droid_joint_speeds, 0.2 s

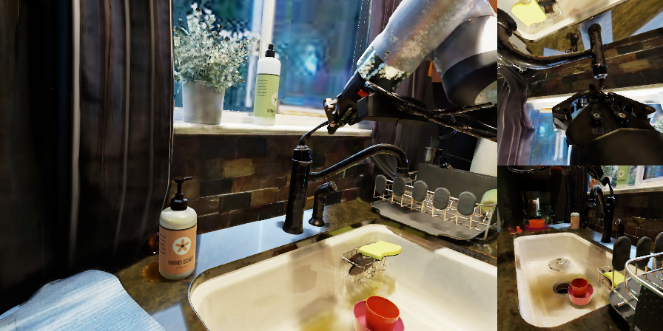R joints 31 -14 -19 -137 -68 154 83, 594 84 290, 71 -22 -66, 31 95 2, 1. Camera 149 608 318, 82 -54 -20, -53 -84 8

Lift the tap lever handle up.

[0.00, 0.02, 0.00, 0.02, 0.01, 0.00, 0.00, 1.00]
